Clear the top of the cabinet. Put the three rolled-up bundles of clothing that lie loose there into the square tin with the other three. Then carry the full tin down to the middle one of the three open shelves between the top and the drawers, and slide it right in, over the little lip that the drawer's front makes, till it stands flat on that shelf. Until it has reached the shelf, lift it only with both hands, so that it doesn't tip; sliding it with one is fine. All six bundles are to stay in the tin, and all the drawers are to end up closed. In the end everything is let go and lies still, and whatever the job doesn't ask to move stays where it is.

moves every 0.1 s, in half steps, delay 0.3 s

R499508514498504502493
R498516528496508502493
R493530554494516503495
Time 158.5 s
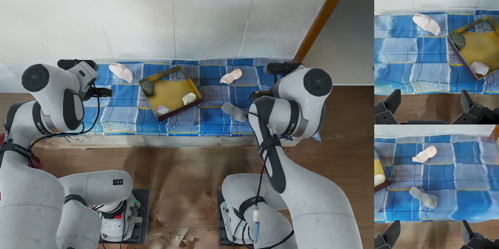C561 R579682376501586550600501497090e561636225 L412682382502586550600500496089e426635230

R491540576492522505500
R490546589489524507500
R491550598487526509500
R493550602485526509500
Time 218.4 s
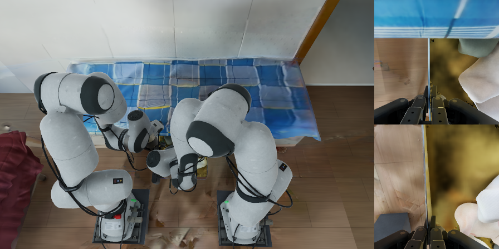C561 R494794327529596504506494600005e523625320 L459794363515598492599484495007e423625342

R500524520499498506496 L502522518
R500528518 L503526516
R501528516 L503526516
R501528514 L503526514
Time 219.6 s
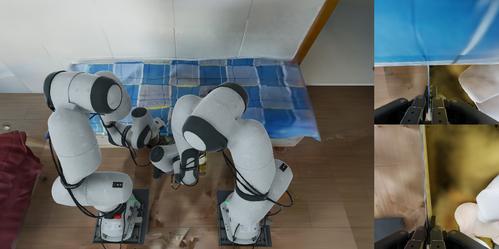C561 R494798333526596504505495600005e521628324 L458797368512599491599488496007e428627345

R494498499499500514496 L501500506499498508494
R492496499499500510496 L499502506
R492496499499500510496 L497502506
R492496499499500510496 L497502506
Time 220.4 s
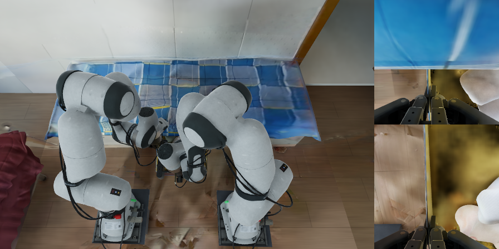C561 R494800333516599502503498600005e522629326 L458798368503600491600496496004e437627342

R498496500
R498496500
R498496500
hold
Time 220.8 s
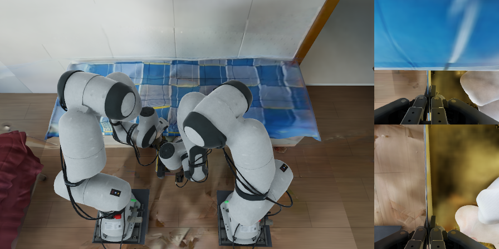C561 R494799333515599501503498600005e523629327 L458798369503600491600497497004e438627342

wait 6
L500502500500500498518
L500500498500500498518
L500502498500500498517
L498502496500500500508
L497494494
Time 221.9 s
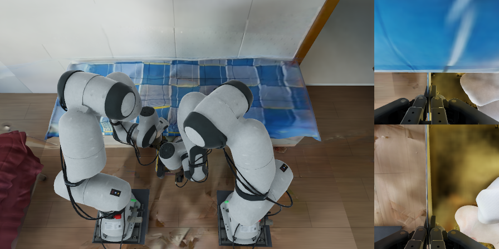C561 R494799333514599501504498600005e523628326 L459798369503600491600497497009e438627342

L497484494
L495460490
L495436486
L488412479
L478396476500500502500
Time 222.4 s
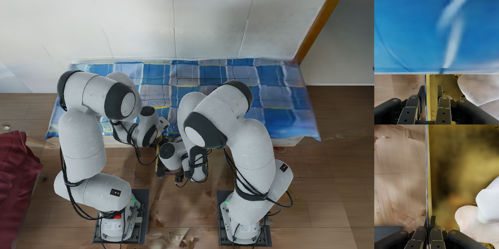C561 R494799333514599501503498600005e523628326 L459797370504600492600496496022e437626341

L460390476504500502500
L446392477508498503500
L446414477508498505500
L439420483508500505500
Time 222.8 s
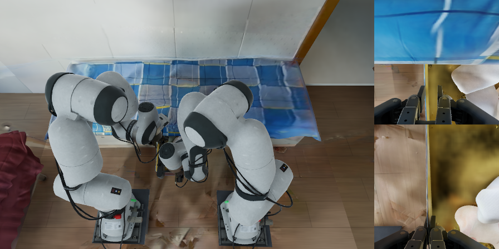C561 R494799333514599501503498600005e523628326 L460788370505600492600495497022e434620333

L437422490510500505500
L440428495510500503500
R501500506 L437428507510500503540
R501498512 L436428516510500503540
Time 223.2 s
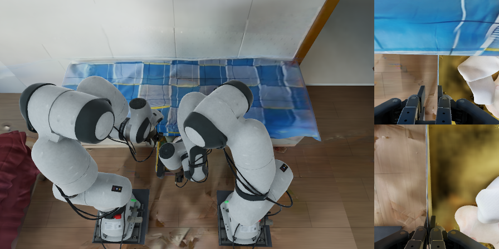C561 R494799333514599501503498600005e523628326 L453776370504600497600496497022e430612317

R502496518498500500496 L433430526510498503540
R503496534 L433430532510498503540
R504496549498500502496 L433432534508498503540
R505498561 L433432536508500503538
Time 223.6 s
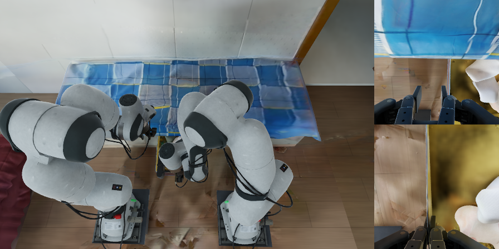C561 R494799333514599501503498600005e523628327 L446766374503600503600497497037e427608304

R503500553 L450450524506500505530
R503502554 L449450528506502505522
R501504556498500502496 L447448533506502505513
R500504564 L440442541506502505500
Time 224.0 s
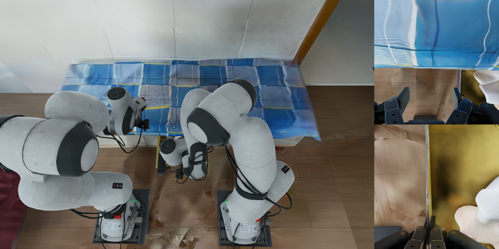C561 R494798338513599500504499600005e526628329 L437757380504600509600497498072e425607295

R501506552 L451454532
R501508556 L449452532504500504500
R501510556496498500496 L447450535504500504500
R499512556 L445450535504500504500
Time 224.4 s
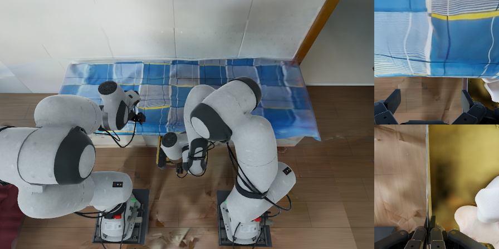C561 R494797344512599500504500600005e529628331 L430749386503599514600497497089e425607290

R497510562494498501496 L449454532504500504500
R498510566494500501496 L456460526504500504500
R496508564492500501496 L469474513
R497510560492500501496 L478486504
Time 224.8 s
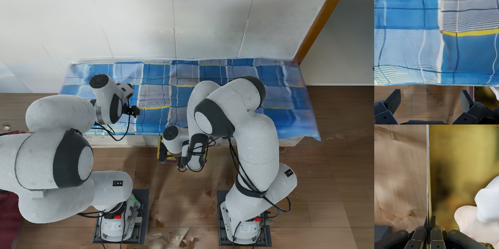C561 R495797351512599499504500600005e532628333 L424743392502598518600498498089e424607287

R496510550494500501496 L484494497
R494510542494500501496 L488498495
R493510536 L488498495
R493510532 L488498495
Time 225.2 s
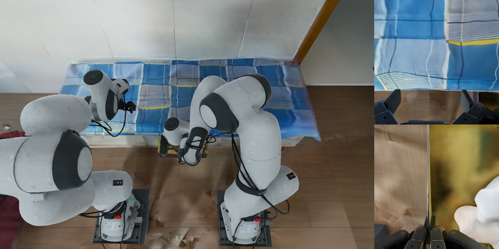C561 R496796359512599496504503600005e536629337 L421739396502598521600498498089e424607285

R493510532494498499496 L490498495
R494510528 L494498497
R492510527
R493512530
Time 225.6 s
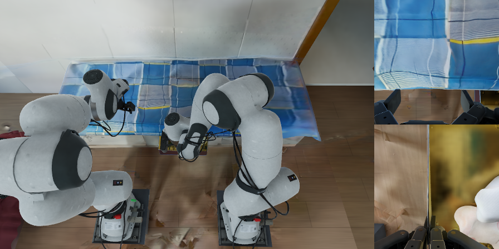C561 R496795363512599495504505600005e538630339 L420739395501598519600499497089e424607285

R494512524
R494512520
R493512515
R493510513
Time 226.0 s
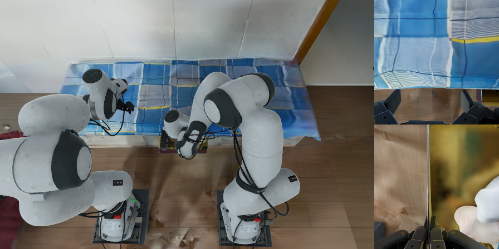C561 R496795365512599494503506600005e539630340 L419738395501598519600500497089e423607285

R493510513
R495510512
R495510508
R498510502
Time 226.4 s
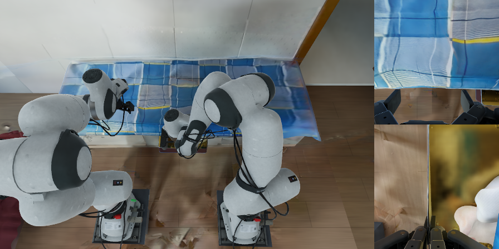C561 R496795366512599494503506600005e539631340 L419738395500598519600500498089e423607285

R500510496
R501508494
R503506494
R503506494
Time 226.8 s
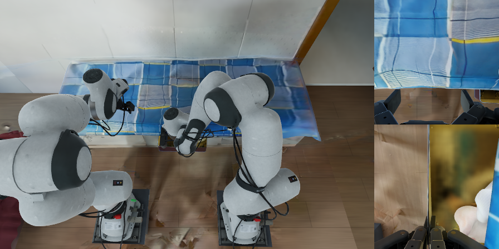C561 R495796368512599494503506600005e539632341 L419738395501598519600500498089e423607285

R502504496
R502504496
R502502496
hold
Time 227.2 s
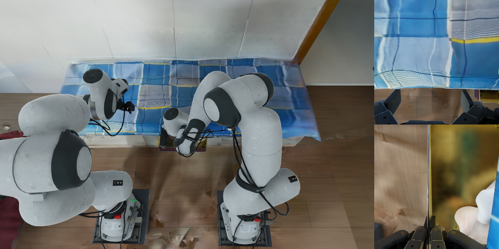C561 R495796368512599493503507600005e539632341 L419738395501598519600500498089e423607285

hold
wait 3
R502498498502502496526
R502498496507502491526
R502498496515502485523
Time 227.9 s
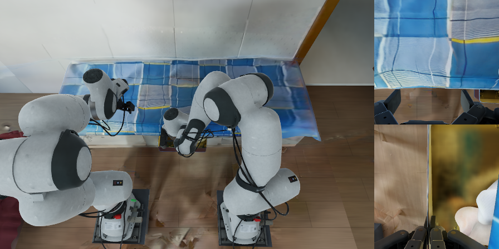C561 R495797367512599493503507600005e539632342 L419738395501598519600500498089e423607285

R502494498526502480513
R498490500532502477500
R498486504536502475500
R497464510532502481500
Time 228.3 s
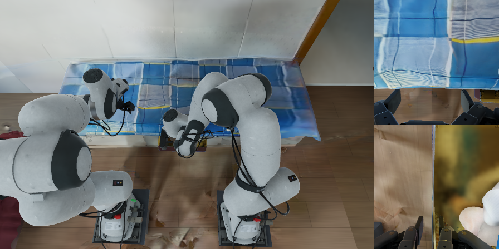C561 R495798366515599494504505600029e536633341 L419738395501598519600500498089e423607285

R497444516527502486500
R498420518523502492500
R502402520523502494500
R505398516521502494500
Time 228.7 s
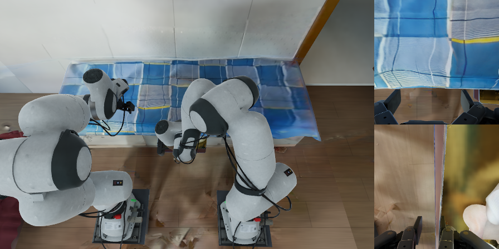C561 R495799364525597505504494600031e528632336 L419738395501598519600500498089e423607285

R505400508520504496500
R501422494516500495500
R500444482514498495500
R491464461515492493500
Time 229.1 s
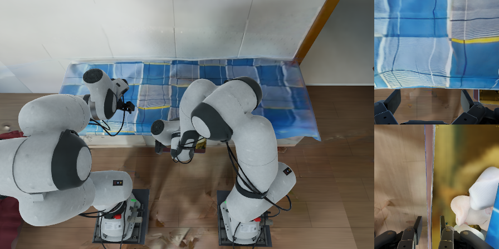C561 R495790367528595512503487599031e529627330 L419738395501598519600500498089e423607285

R487474447519486492500
R483488444521480492500
R482500450525476492500
R486522473525474492500
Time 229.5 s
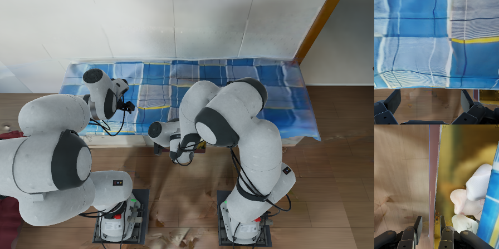C561 R495785363529594516500483599031e530623325 L419738395501598519600500498089e423607285

R491544491525474492500
R495558516525476492470
R495566534525478492470
R489552557529482492474
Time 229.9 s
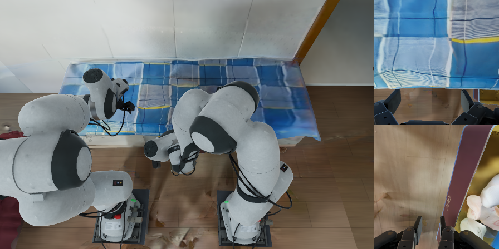C561 R493788354531591527486476596031e525624322 L419738395501598519600500498089e423607285

R483538575535486495485
R480520591540490498495
R477508598542492500500
R477500602546496502500
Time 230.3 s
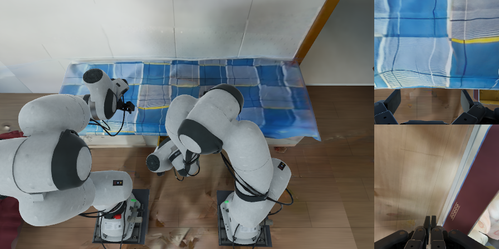C561 R495797356532587538474469591003e517631324 L419738395501598519600500498089e423607285

R477496602548496504500
R477496606550496504500
R477496606550496504500
R476498608550496504500
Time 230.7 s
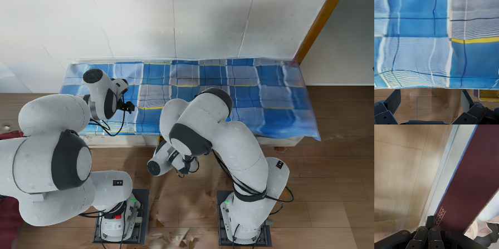C561 R496799368534578553470455584000e511637325 L419738395501598519600500498089e423607285

R474500608550496506500
R475500606548496506500
R475500604546496506500
R473498600540496505500
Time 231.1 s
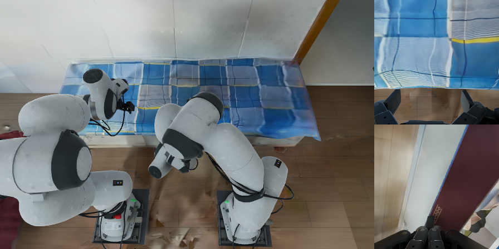C561 R497800381535564568468439573000e506643325 L419738395501598519600500498089e423607285

R471496596536494507500
R470496590530494507500
R472494586527494508500
R472492570521494508500
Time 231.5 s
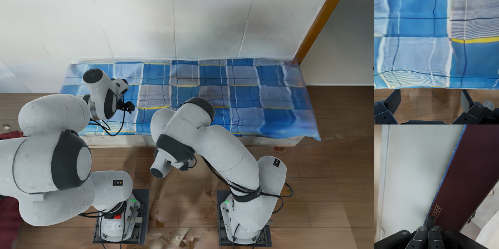C561 R497801392536552577468429563000e501651326 L419739395501598519600500498089e423607285

R471490558519494508500
R470490540515494507500
R471488530513492507500
R472488524511492507500
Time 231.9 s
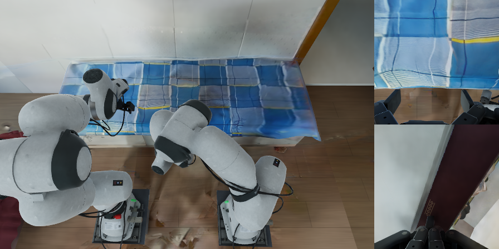C561 R498802402536544582468423555000e498657328 L419739395501598519600500498089e423607285

R472486520509492507500
R473484510507494509500
R472482500507494509500
R474482474501494506500
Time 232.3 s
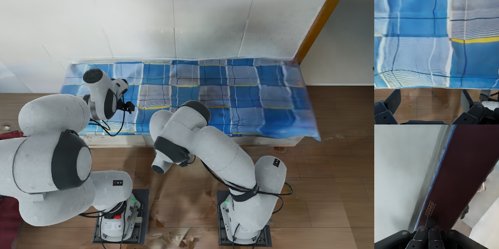C561 R497802404536542583467422554000e498659328 L419739395501598519600500498089e423607285

R476478448495496506500
R481476422490496505500
R486470402485498507500
R492468413487500507500
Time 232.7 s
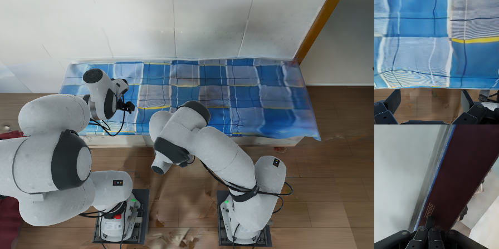C561 R496802404534542584467422553000e498658327 L419739395501598519600500498089e423607285

R494464409485502507500
R494466407483502507500
R494468407483502507500
R494468413484500505500
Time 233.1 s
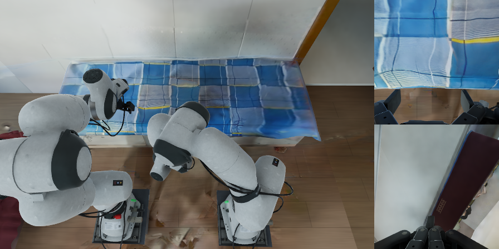C561 R494802393532547582467424556000e498654324 L419739395501598519600500498089e423607285

R495468423484500505500
R496470433486500503500
R495472445488500503500
R494474453488500503500
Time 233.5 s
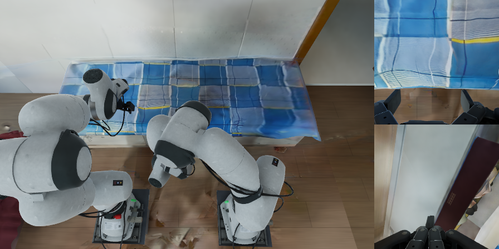C561 R493800381532552579468427561000e499649321 L419739395501598519600500498089e423607285

R493478461490500503500
R495478465490500501540
R495478467492500501540
R493478467492500501540
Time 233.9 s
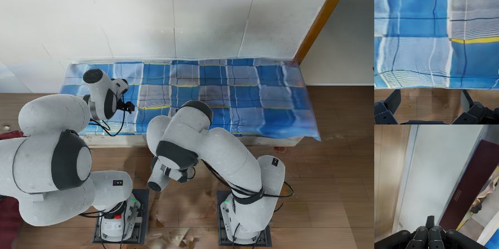C561 R493799374532556577469430564000e500646320 L419739395501598519600500498089e423607285

R491480467492500503540
R490480471492500503540
R492480479494500503540
R493480483494498501540
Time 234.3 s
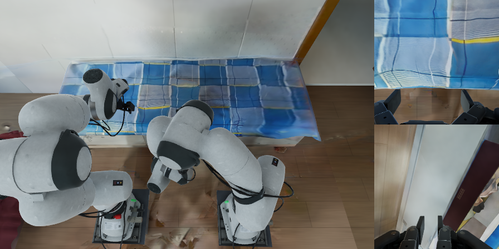C561 R494798371533557575469431566029e501644319 L419739395501598519600500498089e423607285

R493480487496498502537
R493482487496498502527
R491482487496500504517
R493482489496500502507
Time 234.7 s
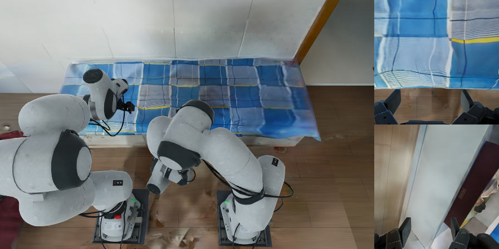C561 R494798369533558575469432566068e501644318 L419739395501598519600500498089e423607285

R495486493
R498490496
hold
hold
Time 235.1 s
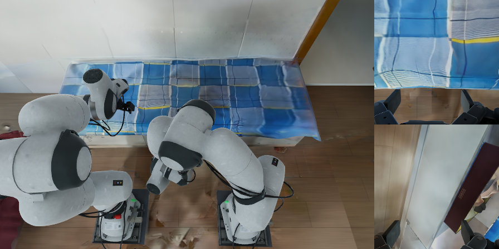C561 R493796368532559574469433567090e502642318 L419739395501598519600500498089e423607285

R502506500
R500506502
R498506502
R498506502
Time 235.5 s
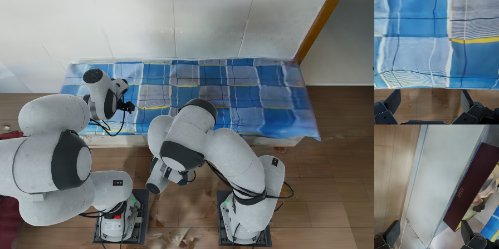C561 R493795368532560574469433568090e503640317 L419739395501598519600500498089e423607285

R498506502
R498506502
R498506502
R498506502
R498506502
R498504502
R500504502
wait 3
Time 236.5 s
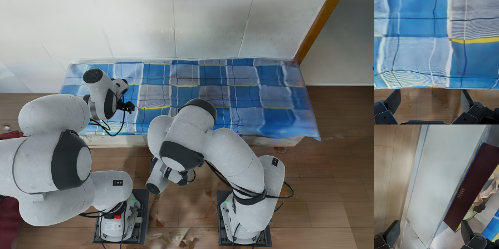C561 R493796368532560573469433568090e503641317 L419739395501598519600500498089e423607285

hold
hold
hold
hold
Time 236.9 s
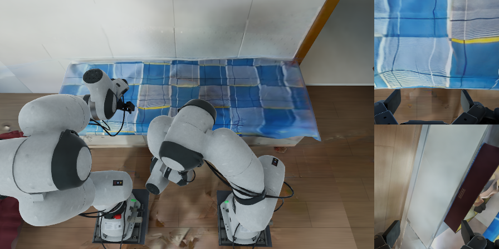C561 R492796368532560573469433568090e503641317 L419739395501598519600500498089e423607285

done
